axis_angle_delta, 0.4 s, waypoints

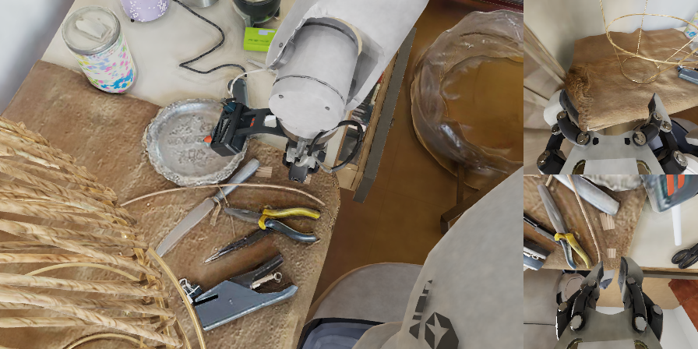R 262 -240 48, 1 0 -100, 4 -100 0, 25. L 252 341 150, 93 -26 -26, -26 -97 1, 126. Camera 216 64 766, 13 -35 -93, -95 -32 -1

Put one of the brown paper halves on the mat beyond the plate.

right position: -0.2 -0.1 -3.5; rotation: -0.19 0.25 0.95 2.2; gripper: 2.6
